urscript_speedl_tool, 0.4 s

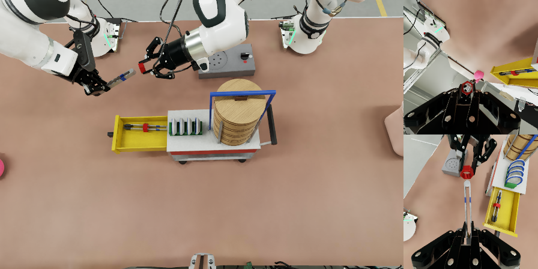R -345 648 421, 34 93 13, 35 0 -94, 16. L -204 615 473, -91 41 -8, 30 51 -81, 32. Camera 933, -2 94 35, 100 2 0

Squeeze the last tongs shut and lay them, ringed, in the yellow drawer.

speedl(in_tool([-0.001, 0.005, 0.001, 0.01, 0.01, 0.00]), a=5) # right
rq_move(255) # right
speedl(in_tool([-0.001, -0.001, 0.000, 0.00, 0.00, 0.00]), a=5) # left
rq_move(254) # left
